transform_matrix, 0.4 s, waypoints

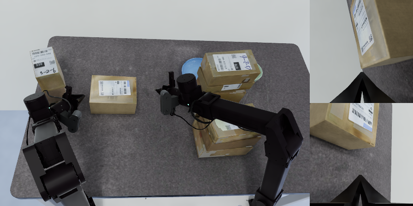R 434 42 139, 63 54 -56, 62 8 78, 0. L 404 334 142, 76 -56 -33, -25 22 -94, 0. Camera -116 189 911, 53 -14 -84, -8 -99 11
right matrix: -0.468 0.620 0.630 0.434 0.836 0.080 0.542 0.042 0.286 0.780 -0.556 0.139; gripper: 0.000
left matrix: -0.599 -0.251 0.761 0.404 -0.800 0.222 -0.557 0.334 -0.029 -0.942 -0.334 0.142; gripper: 0.000

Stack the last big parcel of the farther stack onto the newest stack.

right matrix: -0.453 0.579 0.678 0.449 0.837 0.015 0.547 0.054 0.306 0.815 -0.491 0.128
left matrix: -0.616 -0.241 0.750 0.410 -0.787 0.221 -0.576 0.344 -0.027 -0.945 -0.325 0.130
